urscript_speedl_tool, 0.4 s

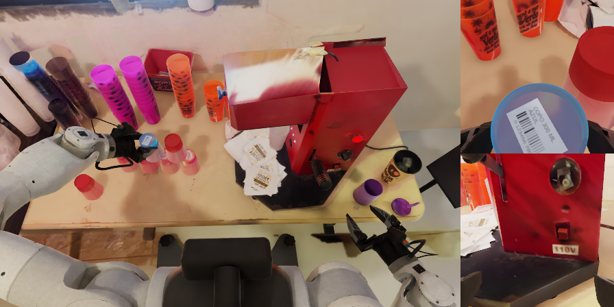R 391 860 247, -36 27 89, 93 4 37, 80. L -282 840 487, 53 70 47, 67 0 -74, 59. Camera 1015, -1 88 47, 100 1 0

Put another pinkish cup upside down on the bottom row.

speedl(in_tool([0.000, 0.000, 0.000, 0.00, 0.00, 0.00]), a=5) # right
rq_move(0) # right
speedl(in_tool([-0.001, 0.000, 0.000, 0.00, 0.00, 0.00]), a=5) # left
rq_move(19) # left
